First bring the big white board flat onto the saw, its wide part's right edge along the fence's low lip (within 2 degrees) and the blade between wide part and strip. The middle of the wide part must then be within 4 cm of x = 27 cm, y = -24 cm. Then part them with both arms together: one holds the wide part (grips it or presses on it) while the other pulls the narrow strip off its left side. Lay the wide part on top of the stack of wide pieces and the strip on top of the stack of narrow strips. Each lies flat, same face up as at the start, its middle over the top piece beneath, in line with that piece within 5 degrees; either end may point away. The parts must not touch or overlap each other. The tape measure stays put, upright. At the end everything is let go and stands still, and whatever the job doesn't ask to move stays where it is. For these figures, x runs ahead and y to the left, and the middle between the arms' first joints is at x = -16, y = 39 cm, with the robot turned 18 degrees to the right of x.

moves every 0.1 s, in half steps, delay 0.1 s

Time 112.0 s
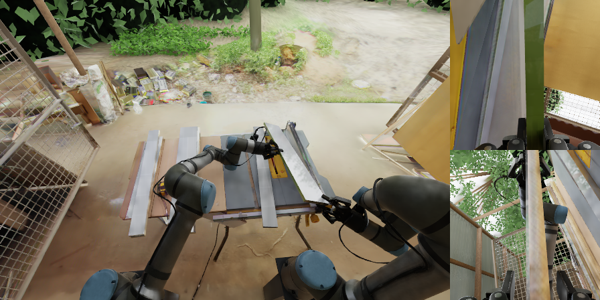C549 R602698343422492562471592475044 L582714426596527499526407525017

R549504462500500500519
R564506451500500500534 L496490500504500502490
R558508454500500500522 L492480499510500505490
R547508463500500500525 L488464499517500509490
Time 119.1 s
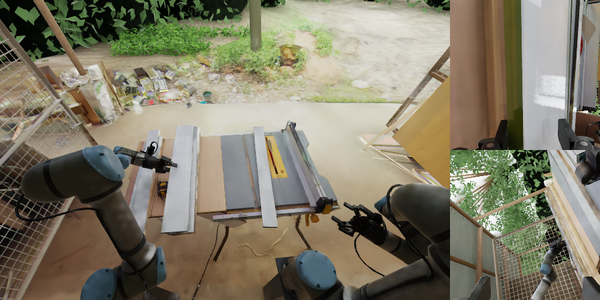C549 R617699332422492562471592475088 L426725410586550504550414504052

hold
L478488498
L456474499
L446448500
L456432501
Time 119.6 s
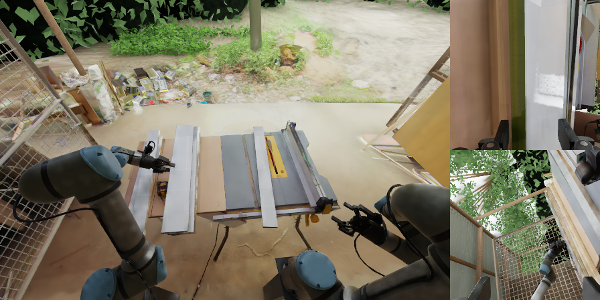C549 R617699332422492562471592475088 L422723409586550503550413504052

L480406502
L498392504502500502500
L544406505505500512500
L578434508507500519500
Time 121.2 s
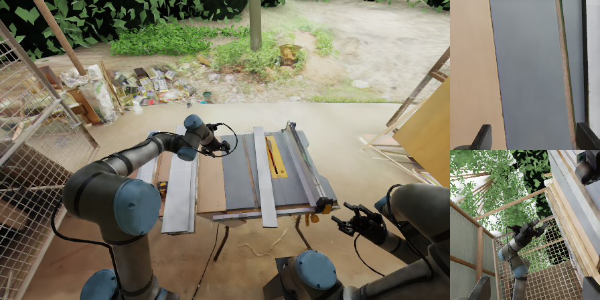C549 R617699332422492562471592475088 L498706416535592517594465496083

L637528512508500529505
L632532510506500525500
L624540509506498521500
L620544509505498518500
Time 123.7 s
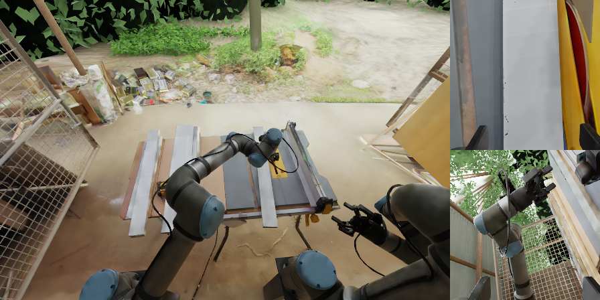C549 R617699332422492562471592475088 L556732420502597526600500495088

L498550496
L500532498
L498526498
L500516498
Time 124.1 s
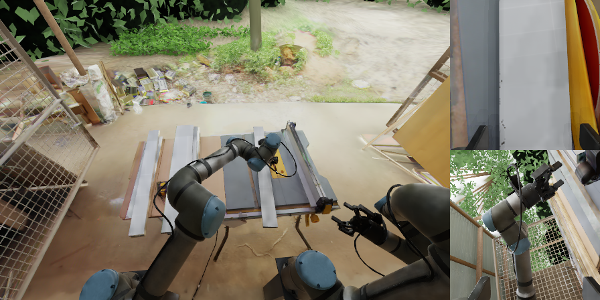C549 R617699332422492562471592475088 L556739420502597526600500495088

L500512498
L498510498500500502460
L498510498500500502460
L498510498500500502460
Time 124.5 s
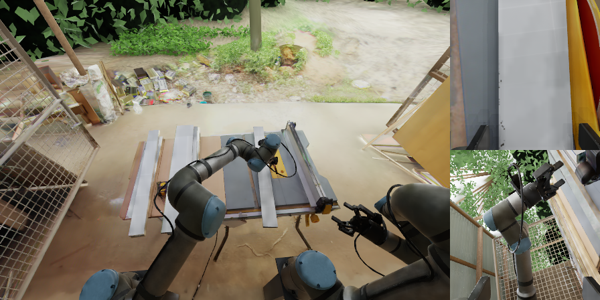C549 R617699332422492562471592475088 L556739420501597526600500495078

L500510496498500500460
L499514492496500500460
L497514490496500500460
L497516490496500502471
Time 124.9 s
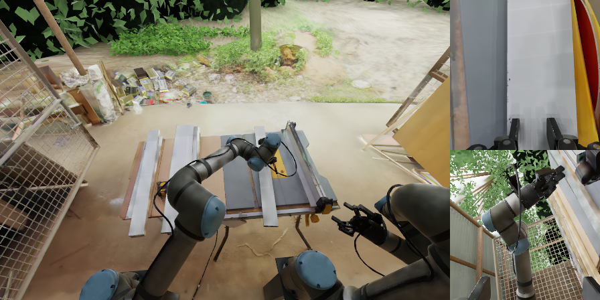C549 R617699332422492562471592475088 L556738421501596527600500495023

L497512488496500502485
L497506488
L499504490
L496502494
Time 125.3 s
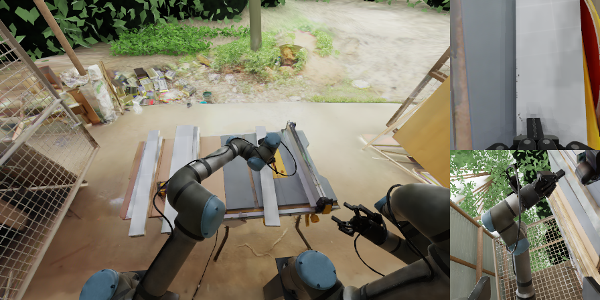C549 R617699332422492562471592475088 L555738420501597526600500495001

L498502496
hold
hold
hold
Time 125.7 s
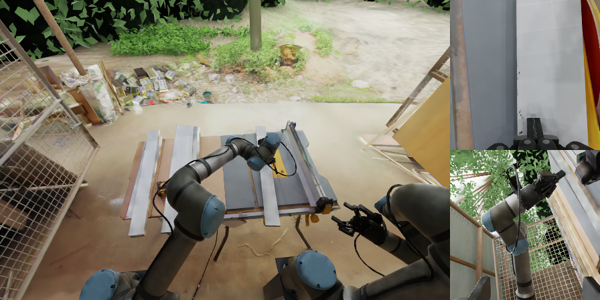C549 R617699332422492562471592475088 L555738419501597525600500495001

hold
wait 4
L496480500500500500540
L492458499500500500540
L498456498500500500540
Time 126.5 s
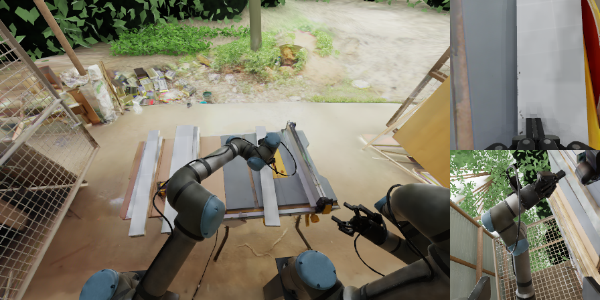C549 R617699332422492562471592475088 L555737419501597525600500495009

L510466497500500500540
L518480495500500500540
L523484494500502500540
L519488493502502500537
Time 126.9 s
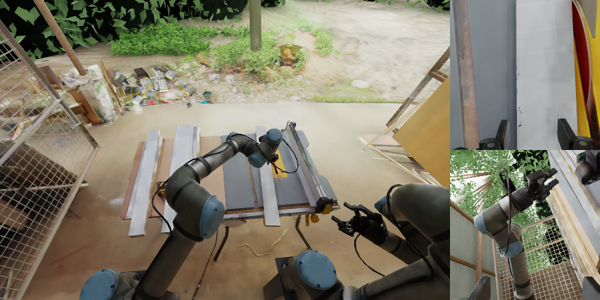C549 R617699332422492562471592475088 L556731419501597525600501495057

L518486495502502498525
L510492495500500500513
L506494498
hold
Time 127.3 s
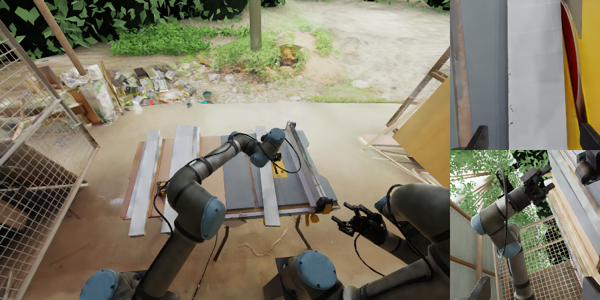C549 R617699332422492562471592475088 L558730419501597525600500495088

hold
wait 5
L504530500
L508560499
L508566499
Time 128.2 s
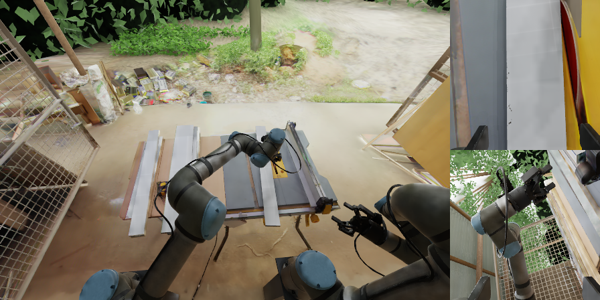C549 R617699332422492562471592475088 L559732419501597525600500495088

L502548498
L500526500
L498520500
L500510500
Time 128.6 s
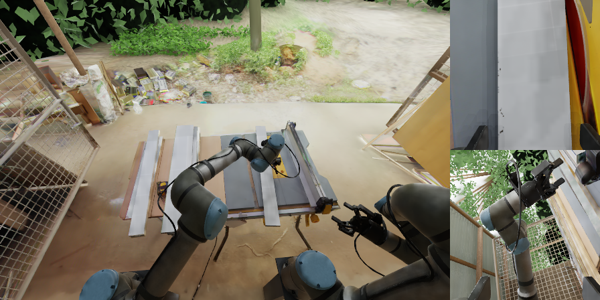C549 R617699332422492562471592475088 L560740418501597525600500495088

L500506500
L498504500500500500460
L500504500500500500460
L498502500500500500460
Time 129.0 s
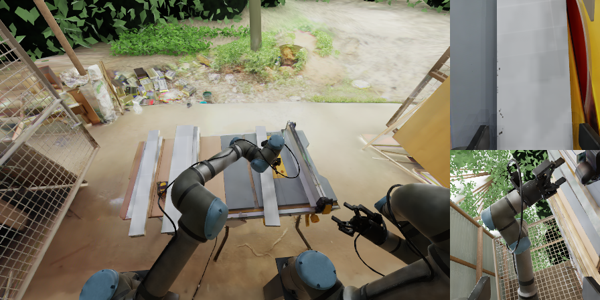C549 R617699332422492562471592475088 L560741418501597525600500495079

L500498502500500500460
L500500500500500500460
L500498500502500500460
hold
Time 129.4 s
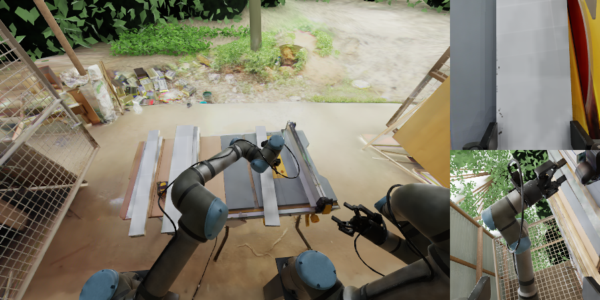C549 R617699332422492562471592475088 L560741418501597525600501495071

hold
hold
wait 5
L496472502
L490444501
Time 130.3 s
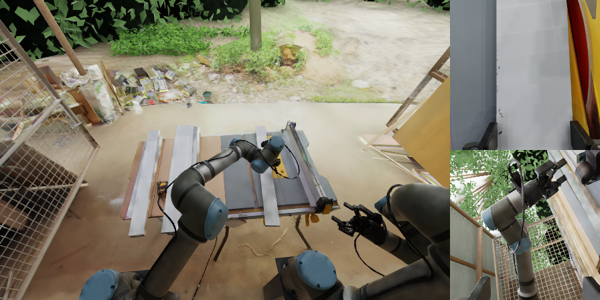C549 R617699332422492562471592475088 L560741418501597526600501495071

L484408501
L480390502
L478384500
L478386502
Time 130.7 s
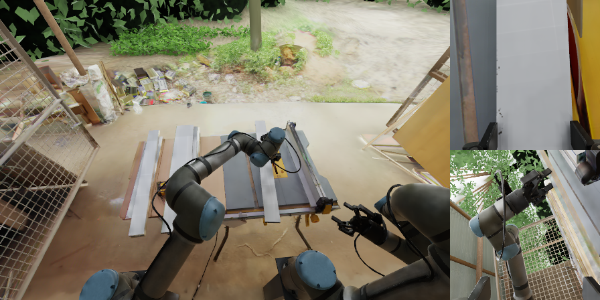C549 R617699332422492562471592475088 L557725418501597526600501495071

L486430503
L494468504
hold
hold
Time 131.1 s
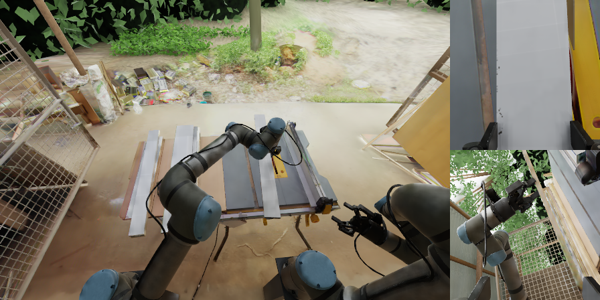C549 R617699332422492562471592475088 L555713418501597526600501495071

hold
L448490500
L394478496
L352470491
L356468491
L354478491500498498490
